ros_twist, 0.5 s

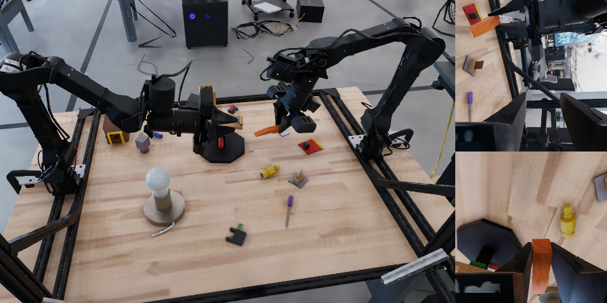R 40 -166 133, 2 30 -95, -97 -23 -9, 16. L -48 -8 231, -4 -98 -17, -16 -16 97, 30. Camera -659 95 726, 72 -11 -69, -15 -99 0

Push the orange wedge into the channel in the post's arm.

right_twist: {linear: {x: 0.049, y: -0.009, z: -0.026}, angular: {x: -0.02, y: 0.08, z: -0.37}}
right_gripper: {position: 0.000}
left_twist: {linear: {x: 0.000, y: 0.000, z: 0.000}, angular: {x: 0.00, y: 0.00, z: 0.00}}
left_gripper: {position: 0.031}
